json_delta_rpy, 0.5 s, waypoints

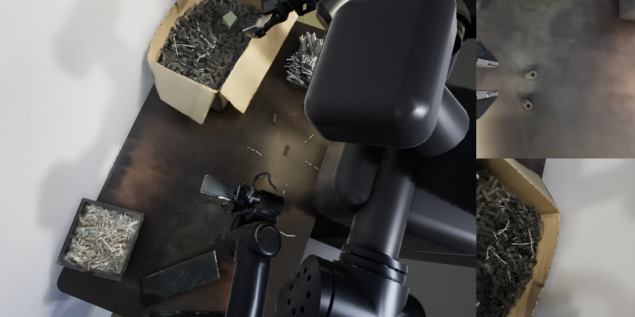R 354 -334 267, 78 20 -59, 27 -96 2, 107. L 226 109 65, 41 3 -91, 7 -100 0, 26. Camera 162 197 953, 9 -23 -97, -93 -36 0

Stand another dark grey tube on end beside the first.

{"left": {"position": {"x": -33.7, "y": -63.9, "z": 0.7}, "rotation": {"roll": -2.9, "pitch": 30.0, "yaw": 13.6}}}
